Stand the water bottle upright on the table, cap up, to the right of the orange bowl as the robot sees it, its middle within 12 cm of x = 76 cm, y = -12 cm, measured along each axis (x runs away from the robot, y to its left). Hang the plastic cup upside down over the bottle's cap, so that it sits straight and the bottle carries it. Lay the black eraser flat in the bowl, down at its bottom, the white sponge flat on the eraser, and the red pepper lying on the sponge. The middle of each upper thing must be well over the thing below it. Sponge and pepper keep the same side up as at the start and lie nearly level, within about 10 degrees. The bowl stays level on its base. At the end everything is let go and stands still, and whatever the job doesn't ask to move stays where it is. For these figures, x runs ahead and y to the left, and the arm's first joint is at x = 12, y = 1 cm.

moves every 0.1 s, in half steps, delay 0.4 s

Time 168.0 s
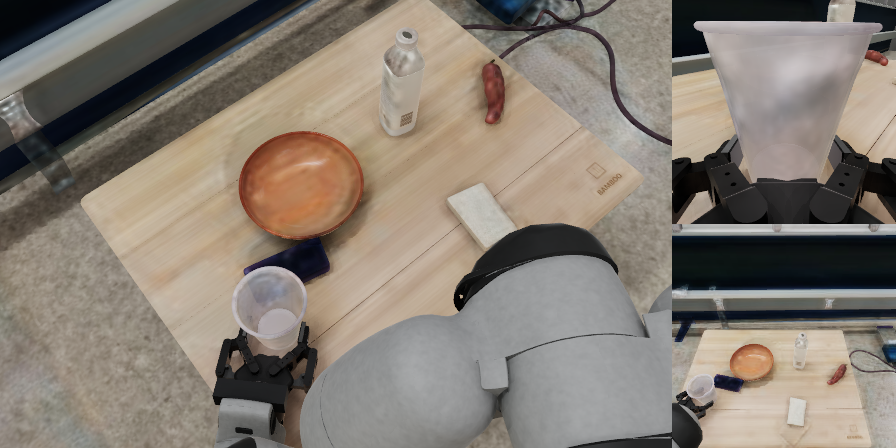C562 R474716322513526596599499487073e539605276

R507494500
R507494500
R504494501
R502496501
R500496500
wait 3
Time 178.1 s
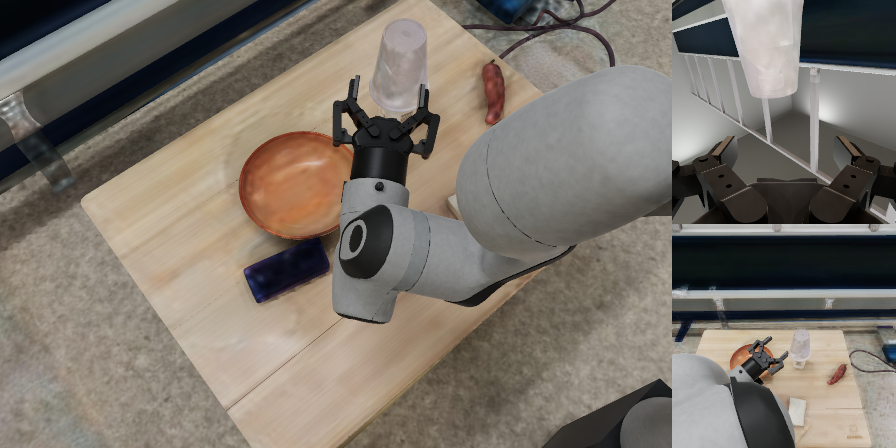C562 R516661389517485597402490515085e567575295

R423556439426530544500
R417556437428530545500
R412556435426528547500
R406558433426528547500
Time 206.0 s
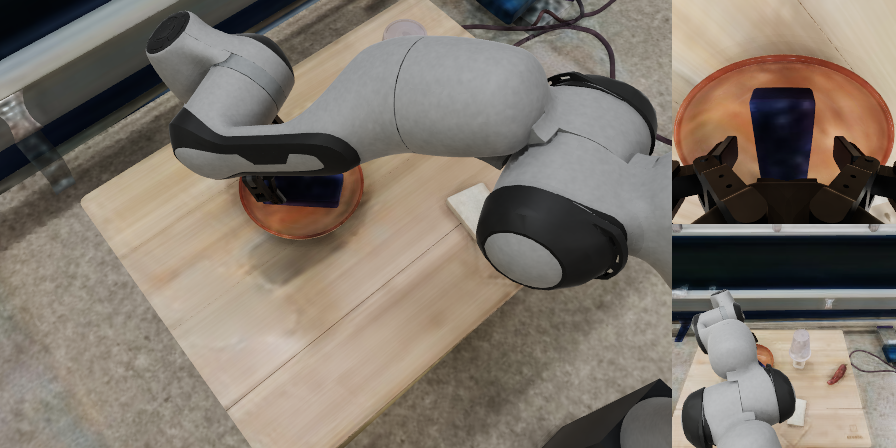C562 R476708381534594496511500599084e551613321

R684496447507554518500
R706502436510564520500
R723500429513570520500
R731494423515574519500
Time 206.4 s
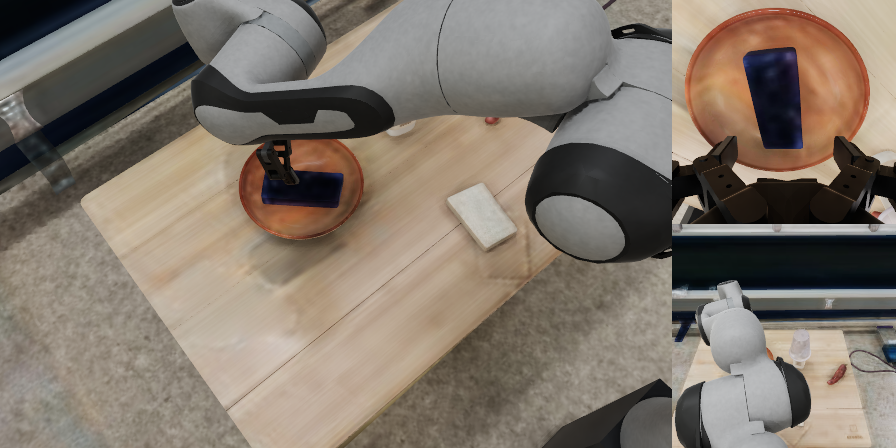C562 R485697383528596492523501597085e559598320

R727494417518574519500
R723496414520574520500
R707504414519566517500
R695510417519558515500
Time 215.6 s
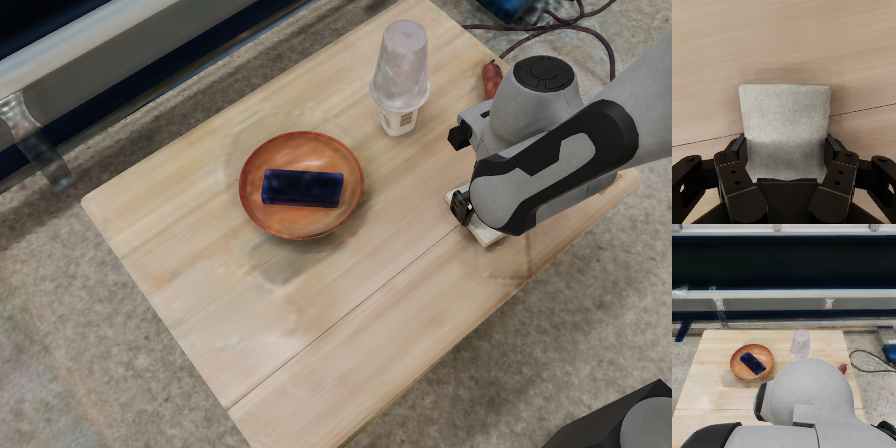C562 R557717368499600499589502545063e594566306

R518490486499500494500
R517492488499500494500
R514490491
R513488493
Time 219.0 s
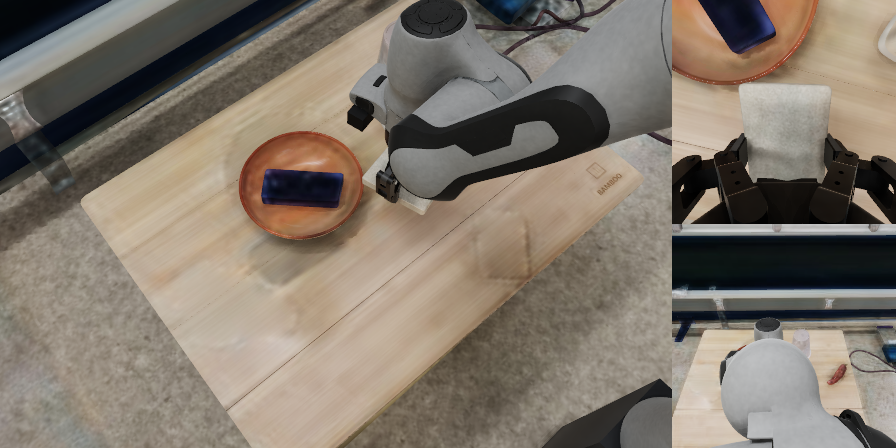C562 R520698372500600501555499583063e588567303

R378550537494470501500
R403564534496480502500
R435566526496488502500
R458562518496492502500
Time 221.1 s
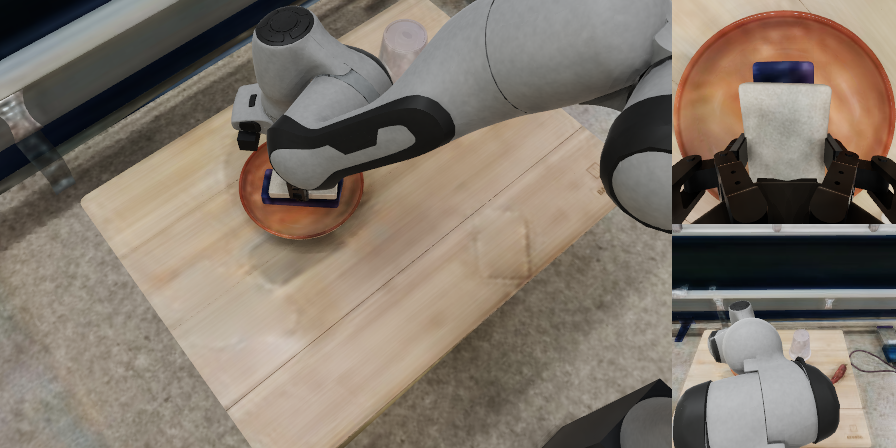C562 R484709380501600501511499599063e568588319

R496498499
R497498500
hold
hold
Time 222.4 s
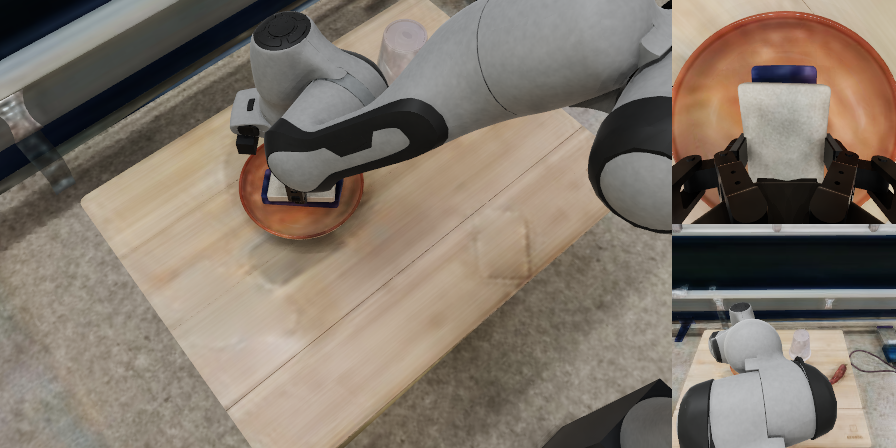C562 R483711380501600500510500599064e567590320

R496468502
R509432502499500504479
R523400500499500502479
R576390496497510500483
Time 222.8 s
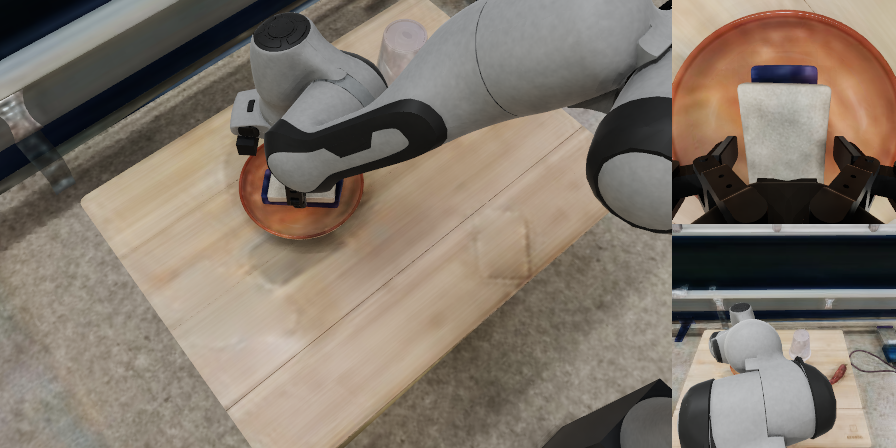C562 R483711380501600500510500599084e567590320

R626392491497520500491
R675422483496538502500
R706452474496554502500
R717474470496570502500
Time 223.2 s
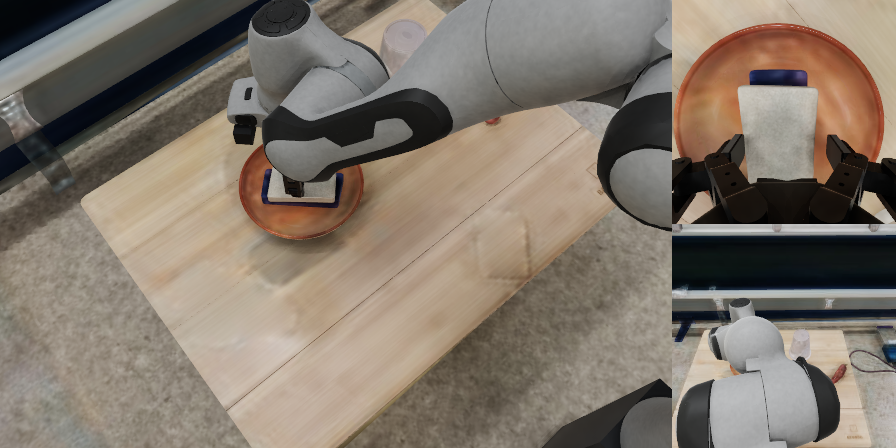C562 R483704382500600501510499599068e569587319

R716484469499580502500
R708488475500586503500
R702486483502590504500
R692488509504592505500
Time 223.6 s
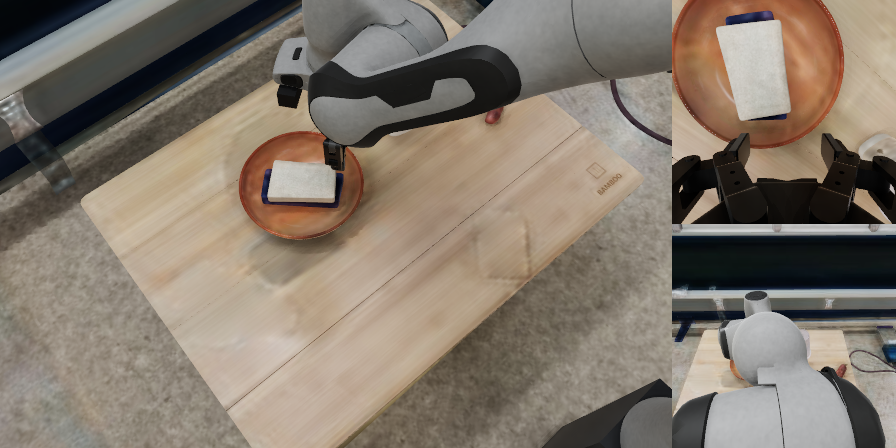C562 R504693385501600500527500596064e580575314

R682490532504592505500
R660494567502592507500
R637500595502590507500
R601508625501590506500
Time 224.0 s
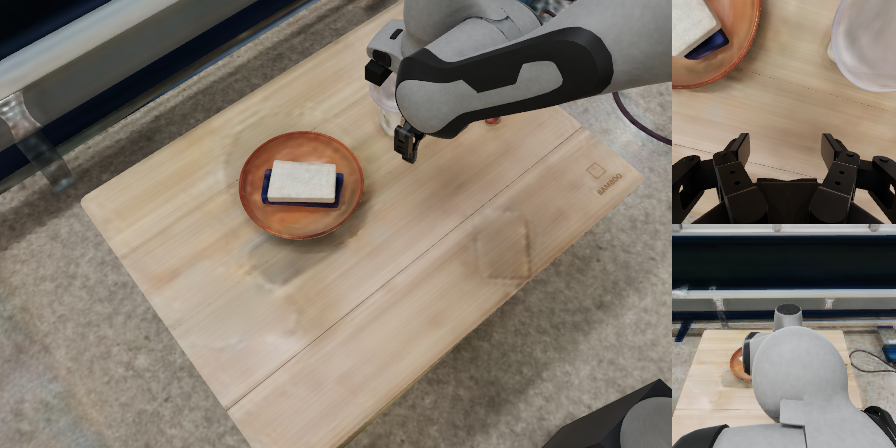C562 R534692386503600499563500577064e592567307

R571516650501590506500
R545528661499578504500
R534540662496566502500
R524558642496550502500
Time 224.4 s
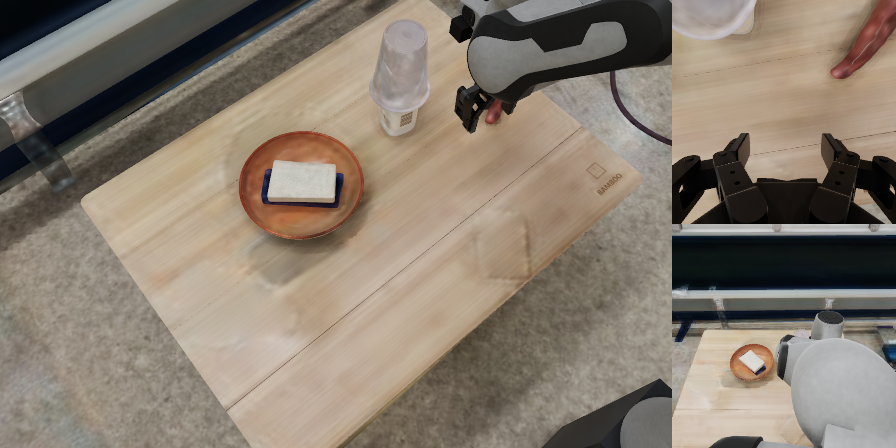C562 R560691398501600499590499543064e598566307

R519572623496538502500
R508582582496526502500
R501584548495520504500
R496570525496514505500
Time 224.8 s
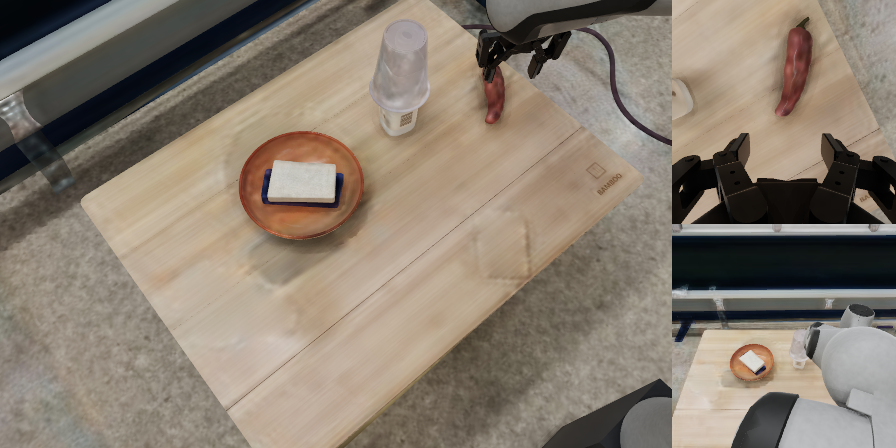C562 R570692420501600501600499508064e597572319

R495552514499510504500
R494528511502510504500
R496510509502508504500
R494500508504508505500
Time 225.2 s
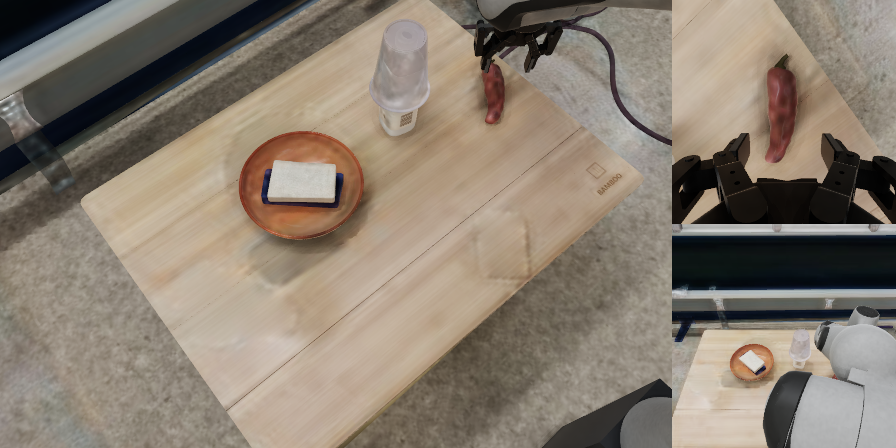C562 R573704432501600499600498498064e594583331

R495496506504508505500
R496498505504508505500
R495498504501508506500
R495500504501508506500
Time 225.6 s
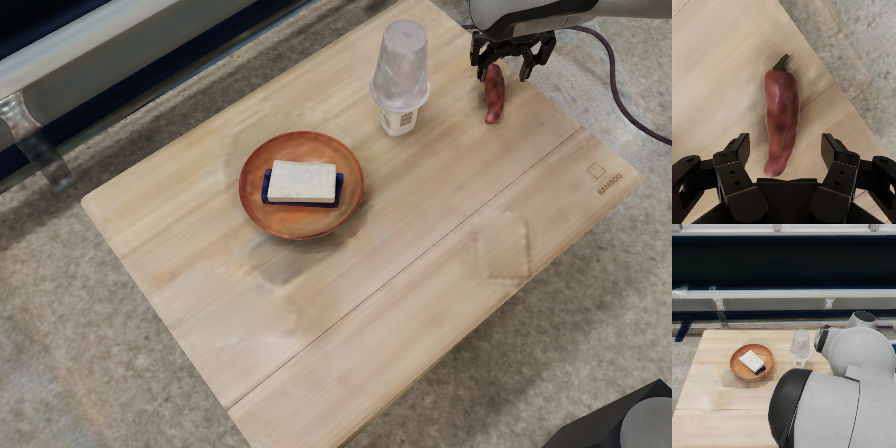C562 R573709433502600498600498497064e593586334

R496500502501508506500
R496500502501508506500
R496500502501508506500
R496500502501508506500
R496500502501508506500
R499500502502508504500
R500500503503506502500
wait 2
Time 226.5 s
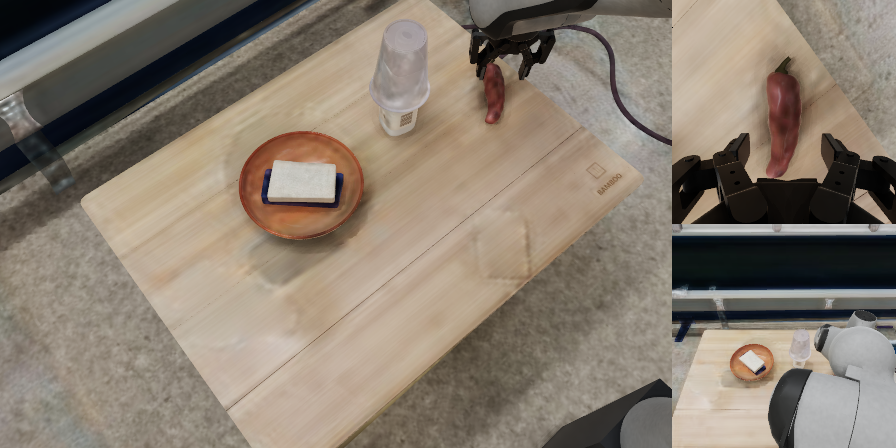C562 R572709433501600498600499496064e593586334

hold
hold
R501502496
R501502496
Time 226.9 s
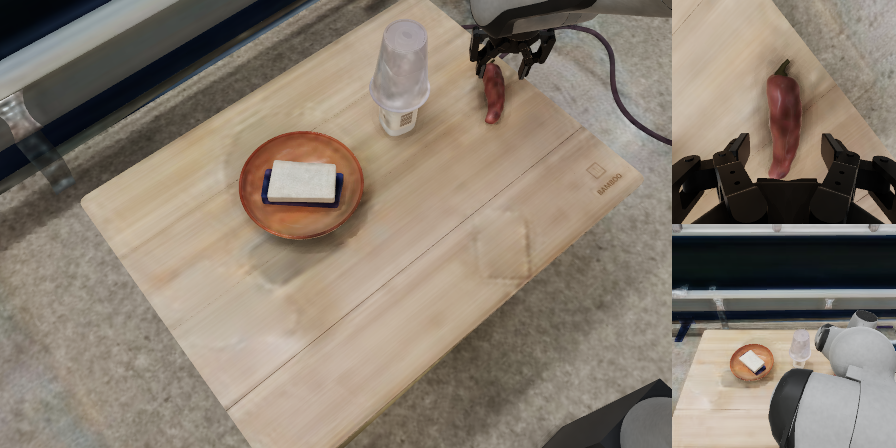C562 R572709434500600499600500494064e593586334

R501502496
R501502496
R501500496
R501510496
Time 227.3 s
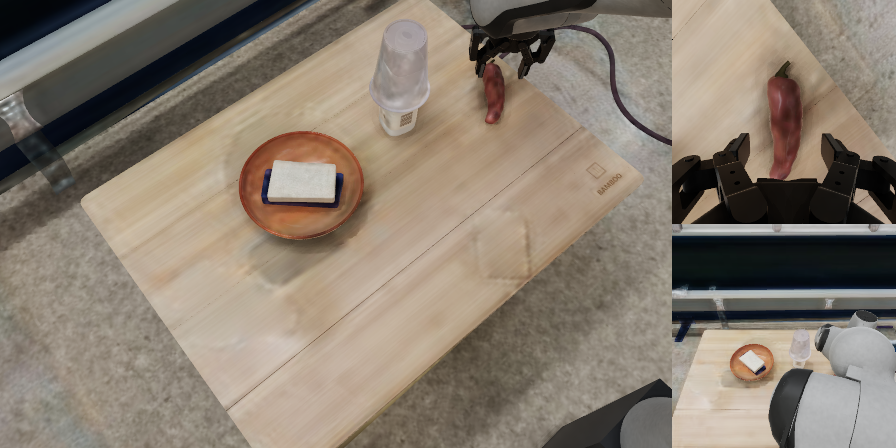C562 R572709434500600500600500493064e593586334

R501520498500502500500
R500538500500506500500
R502552501500508500500
R500554503
R501550506
R500536507
R498524509
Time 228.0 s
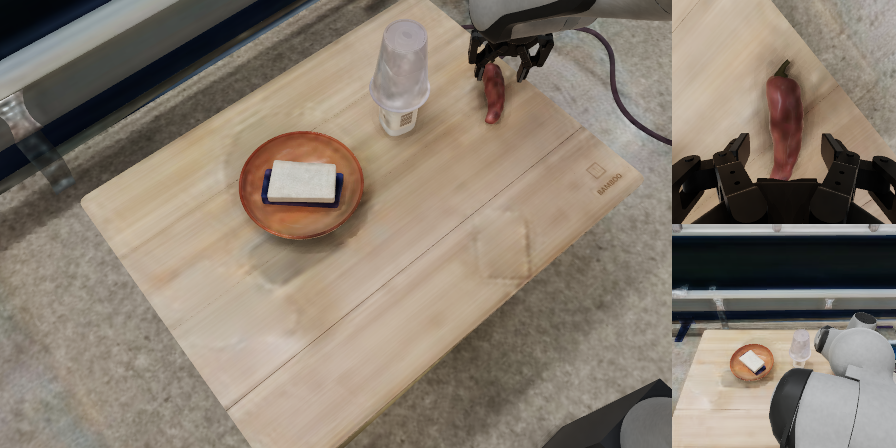C562 R572711434500600500600500491064e593587335

R497510510
R497502510
R497498510
R498498509
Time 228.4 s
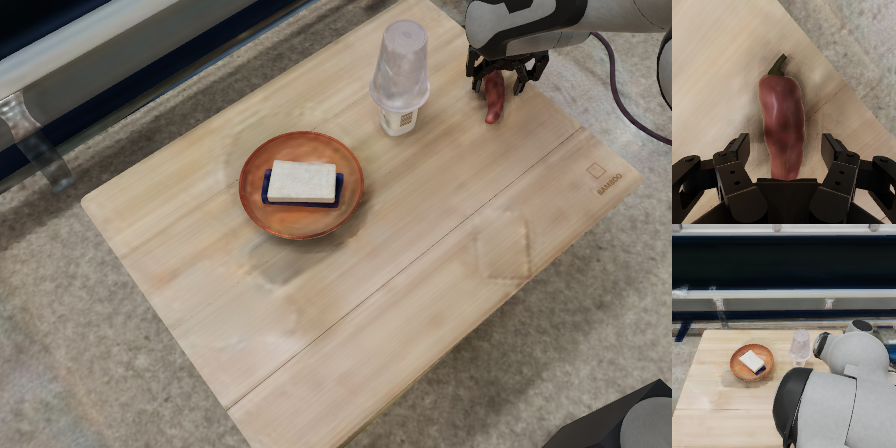C562 R572719433500600499599500489064e592591337

R498500506
R499502504
hold
hold
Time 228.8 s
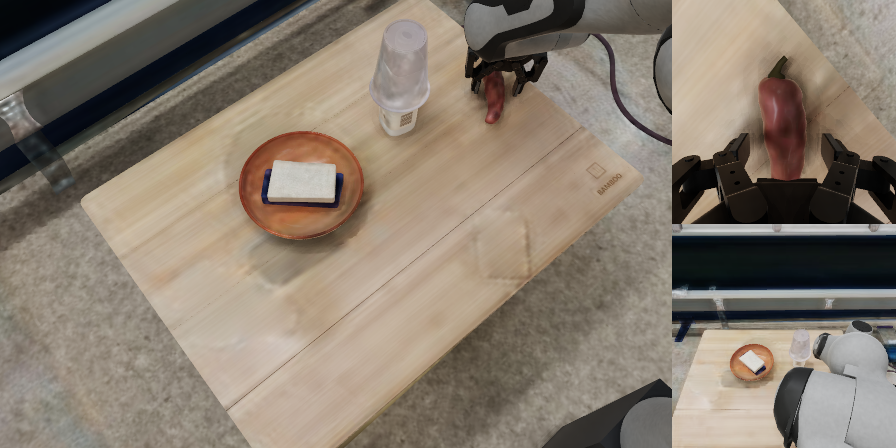C562 R572720434500600500599500489064e592592338

hold
hold
hold
hold
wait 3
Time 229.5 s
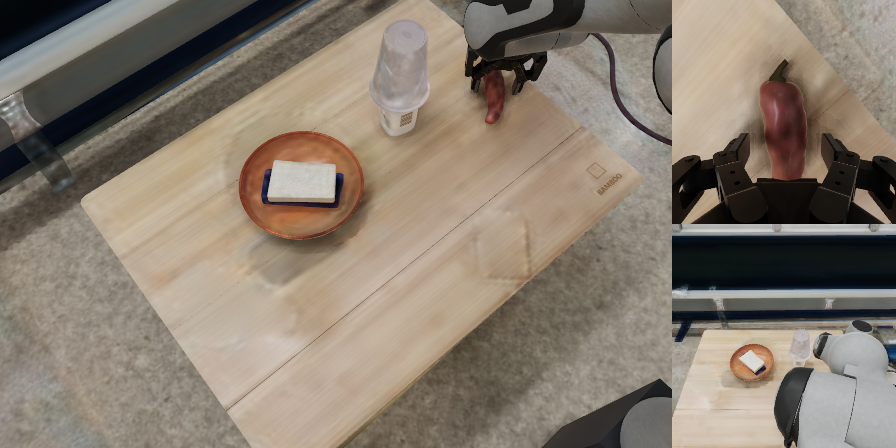C562 R572720435500600500599500489064e592592338

hold
R500498497500500500460
R500498497500500500460
R500498497500500500460
R500498497500500500460
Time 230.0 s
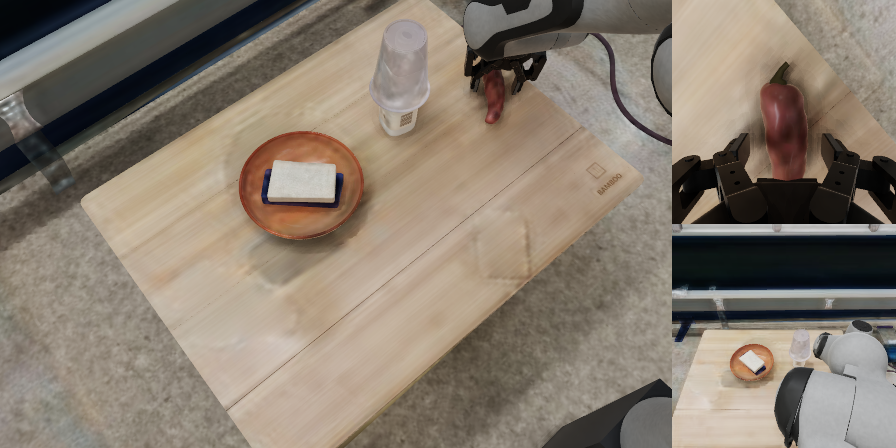C562 R572720435500600500599500489064e592592338

R501498496500500500460
R502498497500500500466
R502498497500500500469
R502498497500500500469
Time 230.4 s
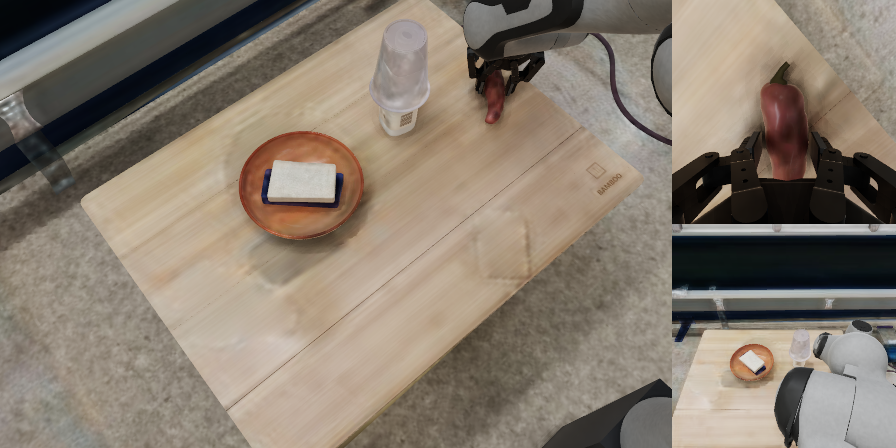C562 R572720435500600500599500489039e592592338

R502498497500500500469
hold
hold
hold
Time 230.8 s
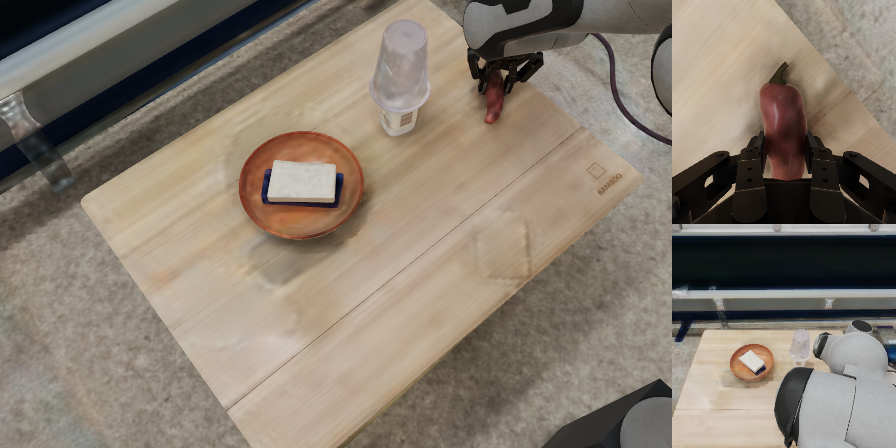C562 R572720435500600500599500489031e592592338

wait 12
R500476493
R501452486
R500416477
R497388468
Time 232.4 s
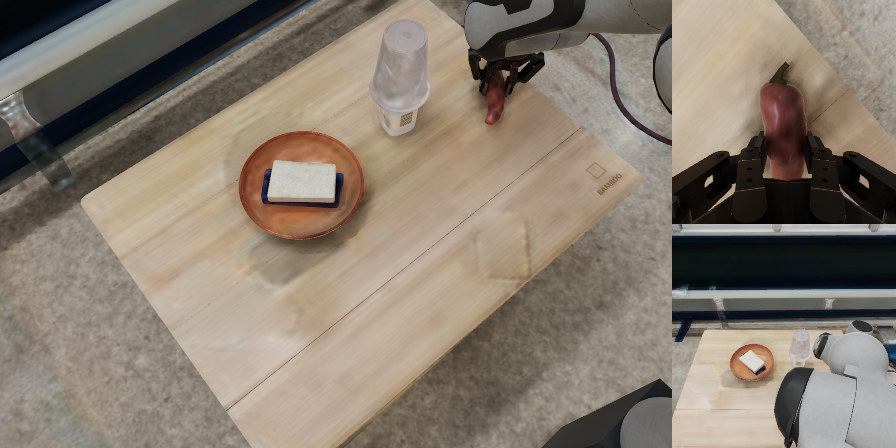C562 R572720434500600500599500489031e592591338

R488382420498488499490
R480388379498478496490
R473418331498458496490
R470446303499442494490
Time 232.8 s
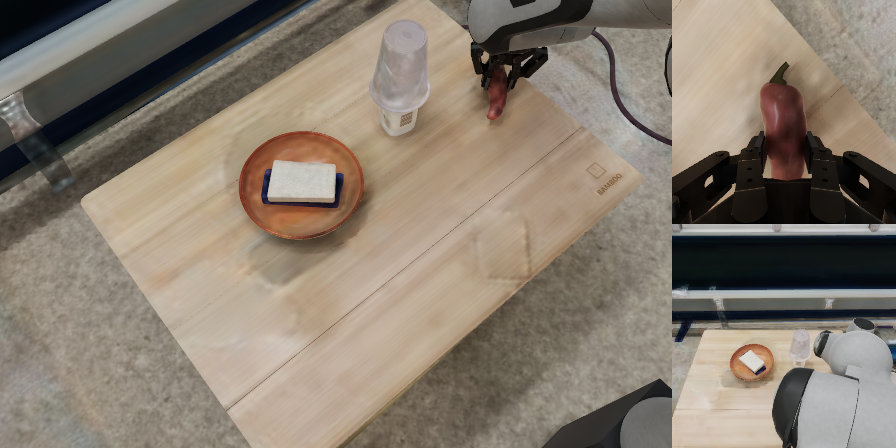C562 R572714434499600501599502489031e593587335

R463470298499426494490
R456480308504418495490
R432486332505414496490
R408486357507412498490
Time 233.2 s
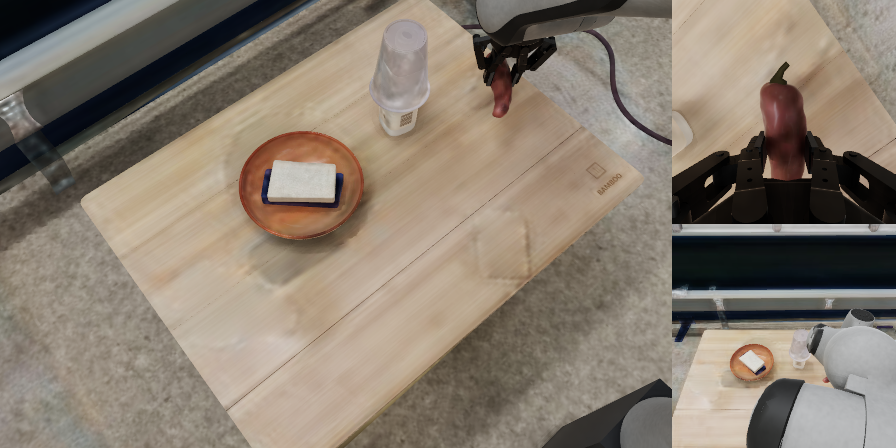C562 R567698419497600500600503500031e596575322

R376490395507410498490
R353494425507410498490
R337498463507410498490
R328502491505410496490
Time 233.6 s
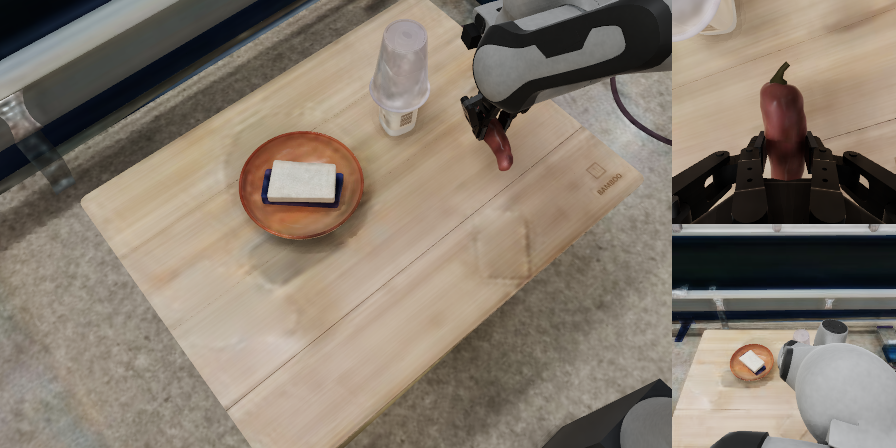C562 R558696391498600498592503538031e599565306

R320508518504410498490
R315516534501412496490
R314522542499424494490
R318524544499436494490
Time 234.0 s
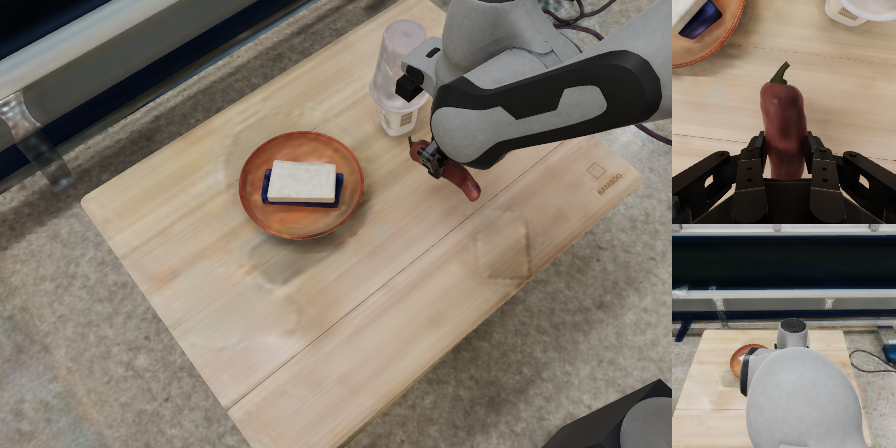C562 R535693376498600500566502575031e596564300

R332530542499452494490
R347534542499466494490
R380548539500478493490
R406560537502488494490
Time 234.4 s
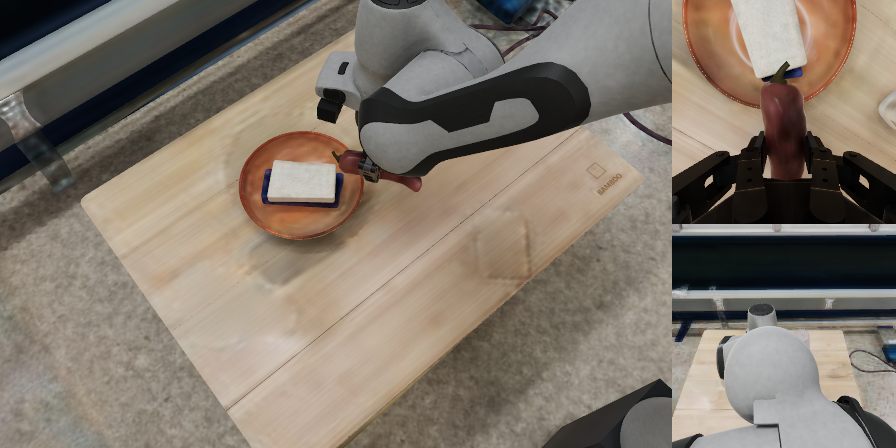C562 R509692375497600501530500595031e587569306

R439562534502492494490
R464560530502496494490
R481542528502498494490
R487526527
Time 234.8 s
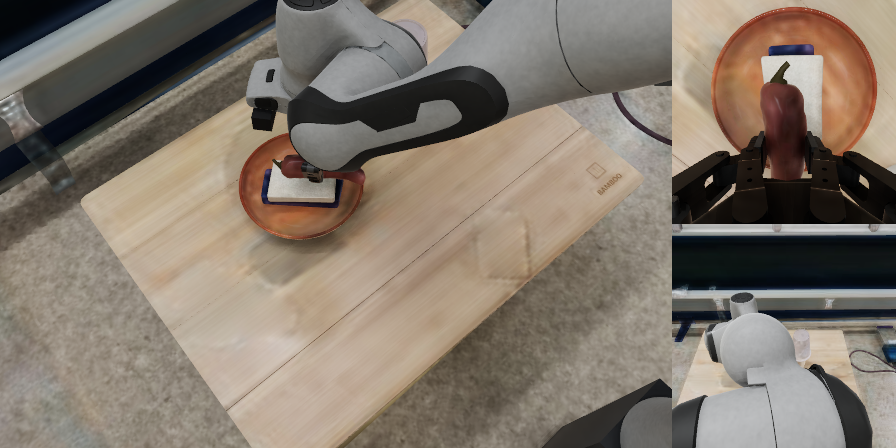C562 R488695377497600500514501599031e576578314

R489512524505498496490
R490508523505498496490
R491506521505498496490
R491508521505498496490
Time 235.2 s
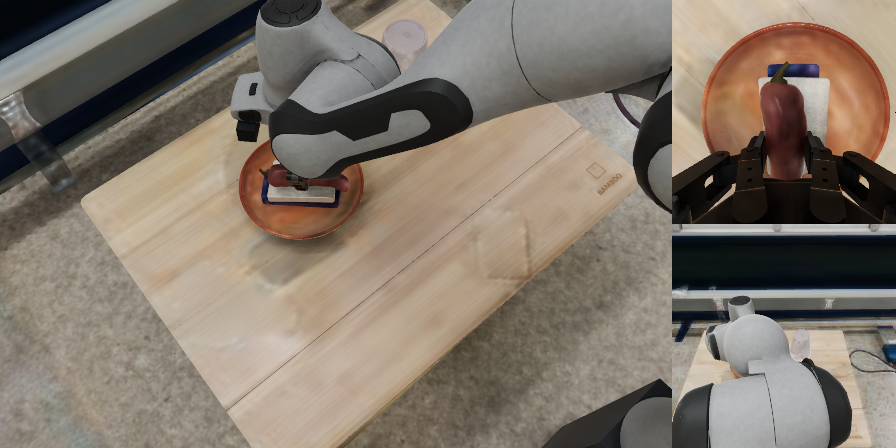C562 R484702378498600498512502599031e572584318

R493508520505498496490
R493508520504498495490
R493510520504498495490
R493510520504498495490
R494510518504498495490
R494510518504498495490
R494510518504498495490
R494510518504498495490
R494510518504498495490
R493510515
R493508512
R495506506
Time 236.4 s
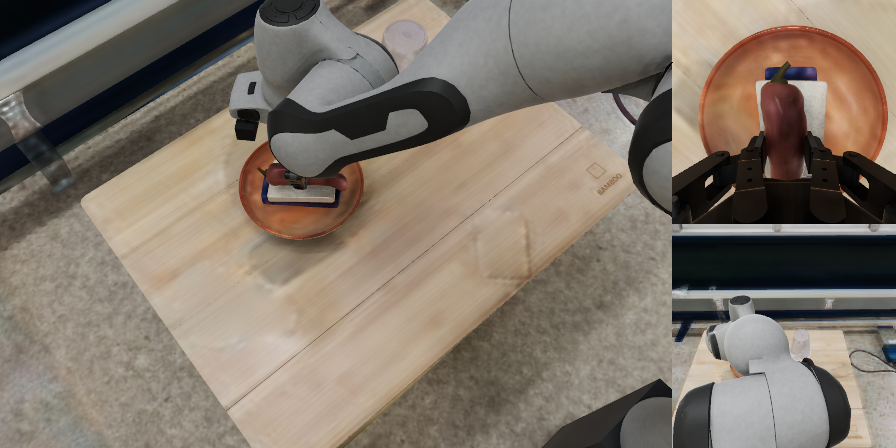C562 R483702378498600499512502599031e571585319

R498502503
hold
hold
R501496498
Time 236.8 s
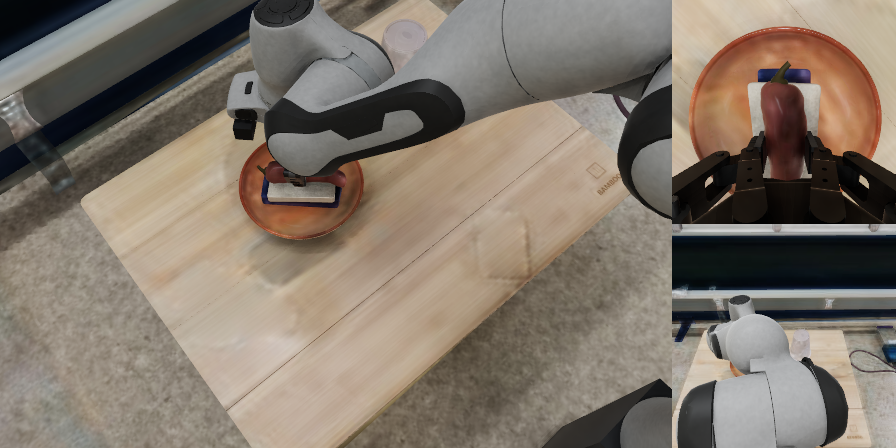C562 R483703380499600500510500599031e570586320

hold
hold
hold
hold
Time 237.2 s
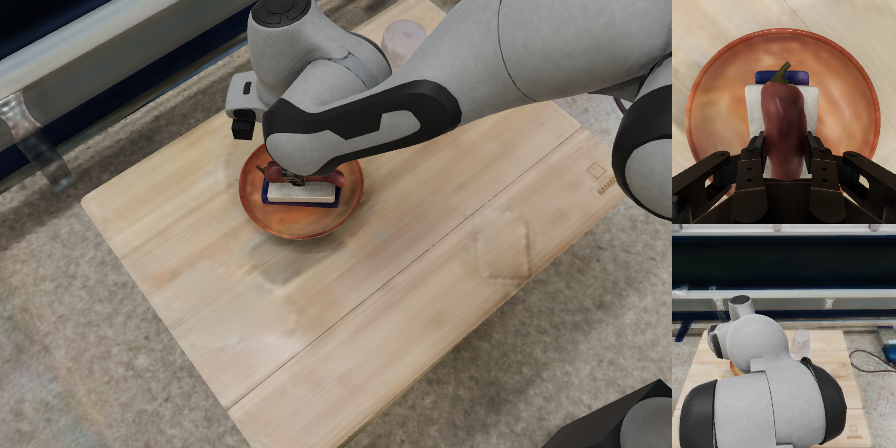C562 R482703381499600500510500599031e570587320

hold
hold
R503504500
R503510500
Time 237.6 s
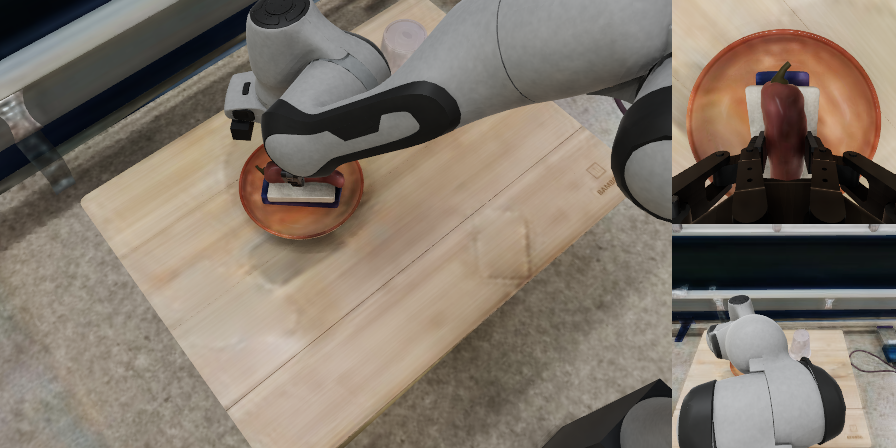C562 R482703381500600500511500599031e569587320

R501514498
R501520498
R500518497500500500525
R500516497500500500525
R498512499502500501525
R498510499500500503518
R498500499500500503510
R498490499
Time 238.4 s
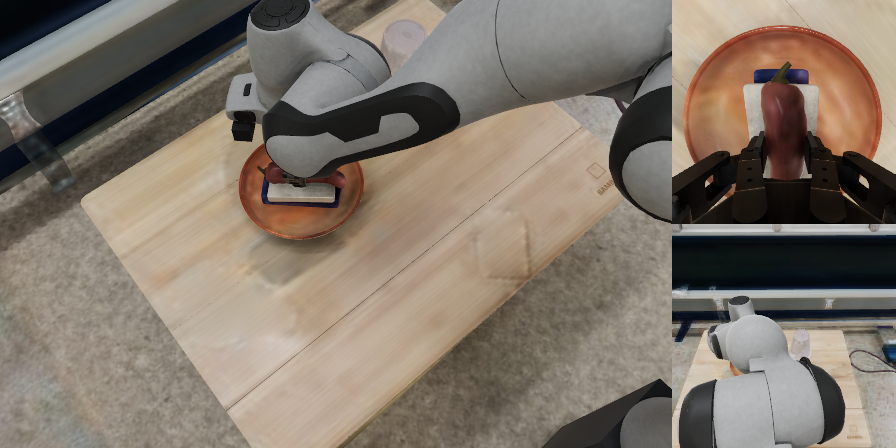C562 R483704381500600500511500599035e569587320

R498468499
R498444499
R505414494499500502529
R511390486499500502529
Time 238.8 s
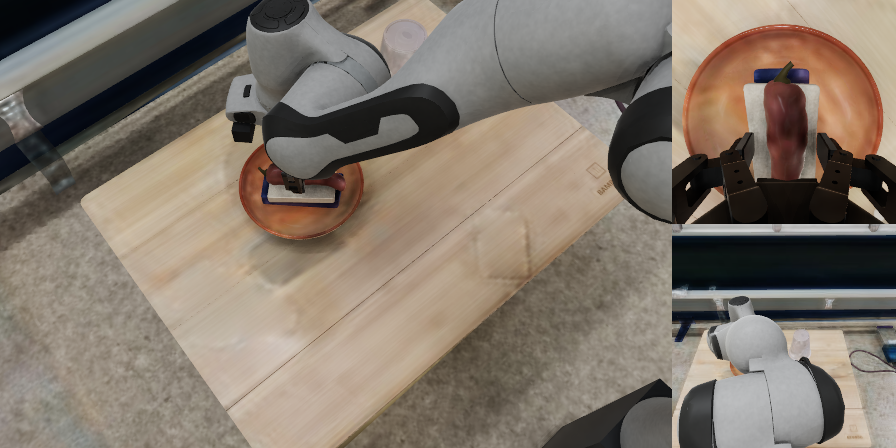C562 R483704381501600500511500599056e569587320

R533378460498500503526
R556372437498500503518
R584398411495500504509
R608424392493500502500
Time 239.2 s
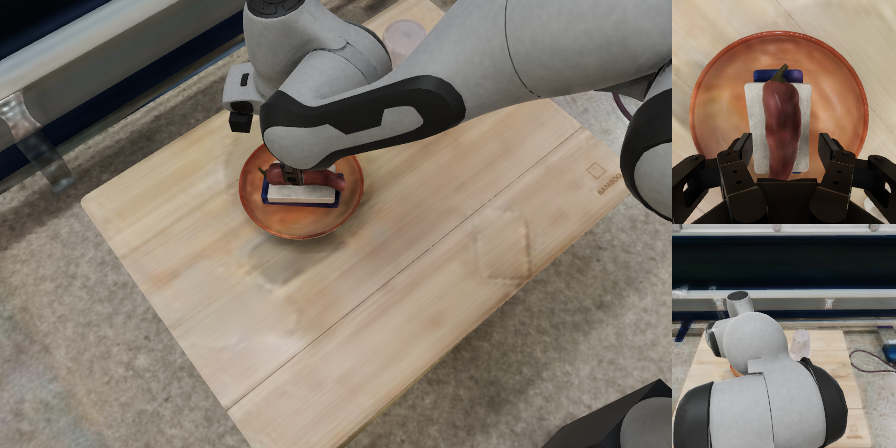C562 R483697382501600502511498599063e571584318

R614452388493500502500
R613470392495498504500
R596482407496498505500
R580488422498496506500
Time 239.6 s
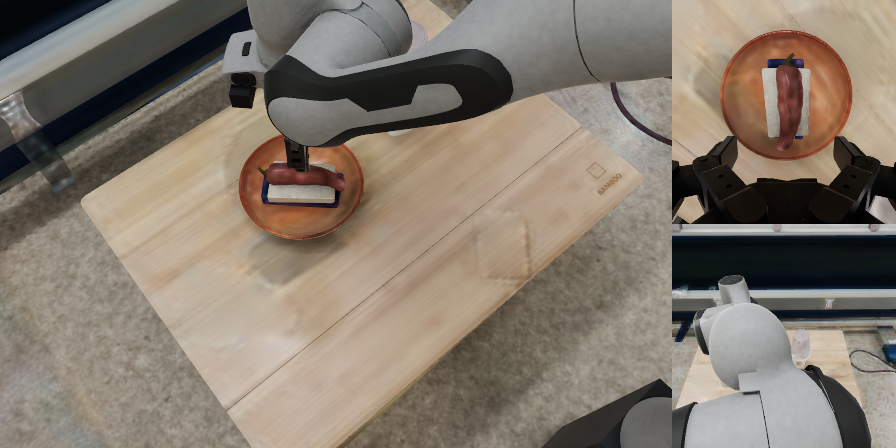C562 R488679376501600503512497599085e579574310

R559494442497496508500
R544498456497496508500
R528502471498498509500
R515506481498498509500
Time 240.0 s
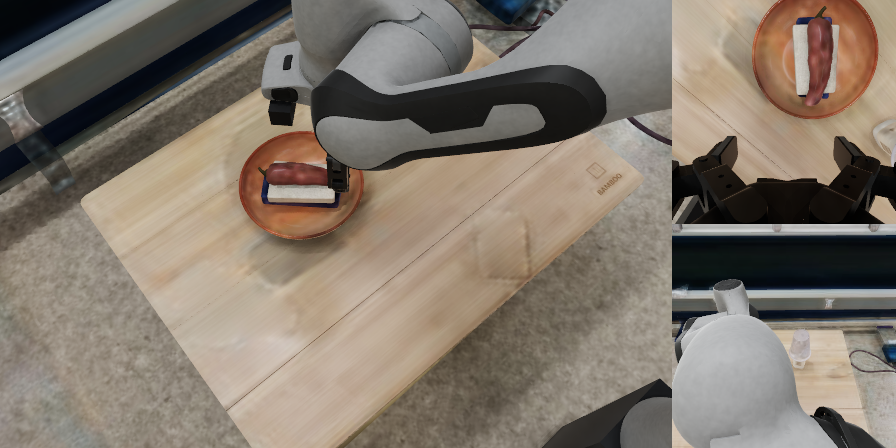C562 R502673363503600501513498599085e589565298

R505508486497498508500
R503508490497496508500
R500508490497496508500
R500508490497496508500
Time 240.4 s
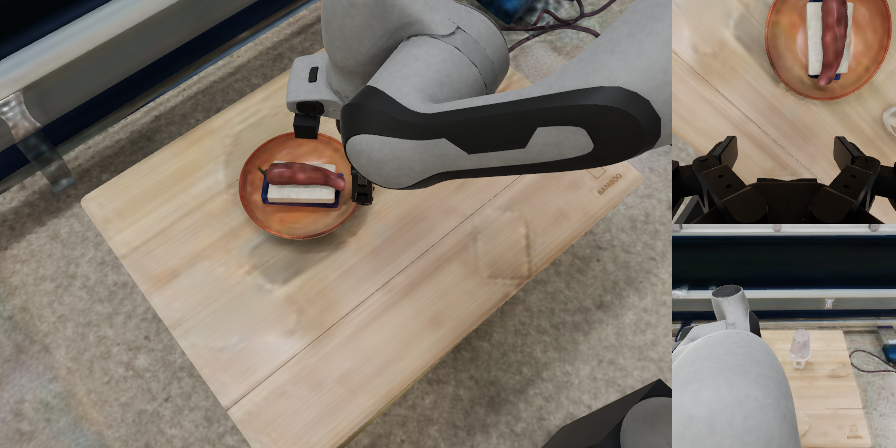C562 R508671358503600502512498599085e594561291

R500508490497498508500
R500508490497498508500
R500508490497498508500
R500508490497498508500
R500508490497498508500
R502506491498496506500
R502504494
hold
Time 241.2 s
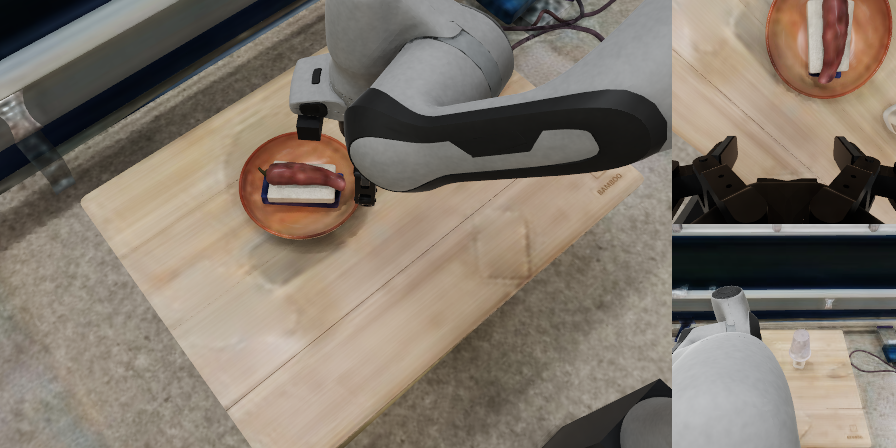C562 R508671358503600502512498599085e595561291

hold
hold
hold
hold
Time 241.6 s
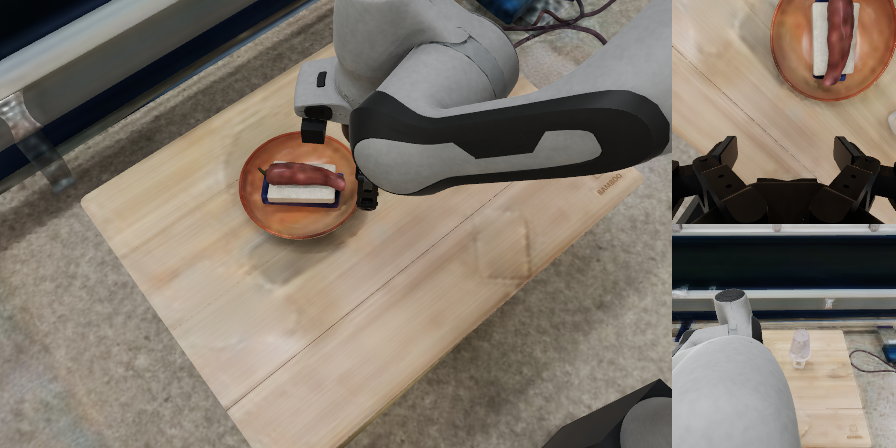C562 R509672357500600500511500599085e595561290

hold
hold
hold
hold
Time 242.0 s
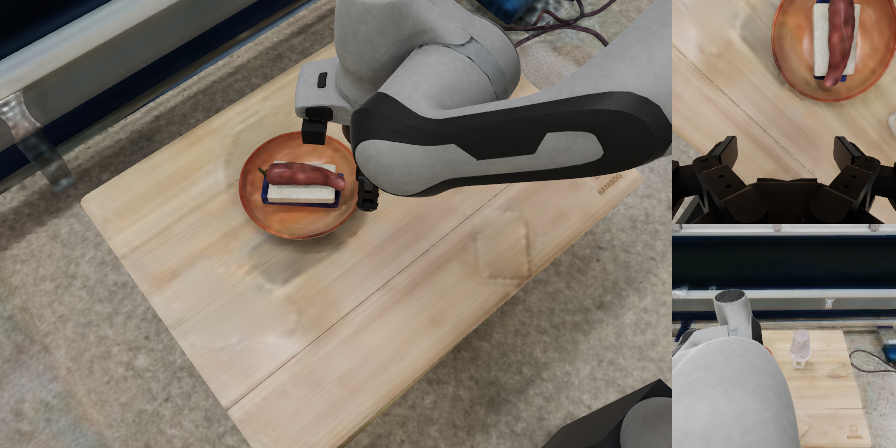C562 R509672357500600501511500599085e595561290

hold
hold
hold
hold
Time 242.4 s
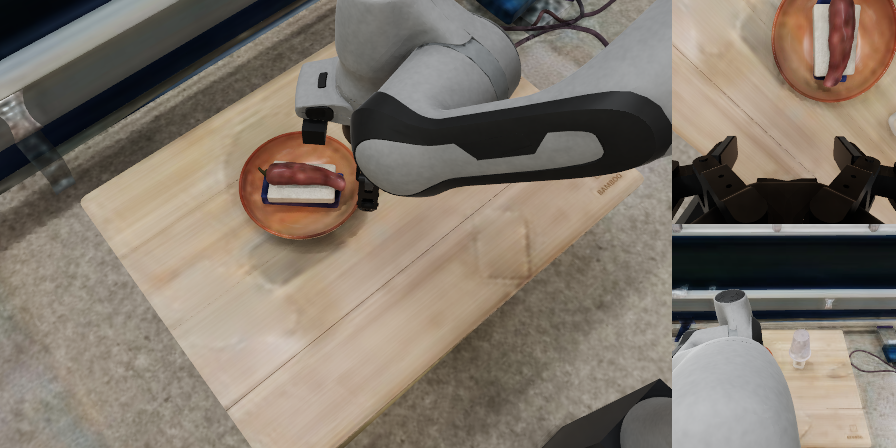C562 R509672357500600500511500599085e595561290

hold
hold
hold
hold
